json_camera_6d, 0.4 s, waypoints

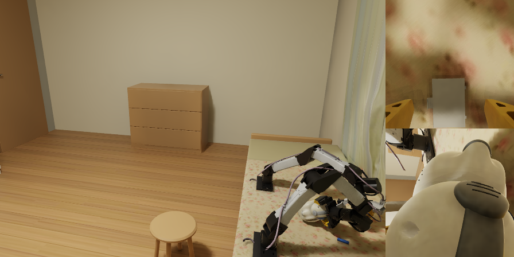R 637 410 1385, -35 15 92, 36 93 -1, 88. L 873 460 1391, 25 97 -4, -80 19 -57, 62. Camera 900, 0 -95 -30
{"right": {"position": [0.637, 0.410, 1.385], "rotation": [0.863, -0.328, 0.383, 0.359, 0.933, -0.010], "gripper": 0.088}, "left": {"position": [0.873, 0.460, 1.391], "rotation": [0.543, -0.175, -0.821, -0.801, 0.186, -0.569], "gripper": 0.062}}

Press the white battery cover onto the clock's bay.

{"right": {"position": [0.643, 0.404, 1.386], "rotation": [0.887, -0.331, 0.320, 0.336, 0.941, 0.044], "gripper": 0.080}, "left": {"position": [0.870, 0.484, 1.403], "rotation": [0.566, -0.134, -0.813, -0.793, 0.180, -0.582], "gripper": 0.062}}
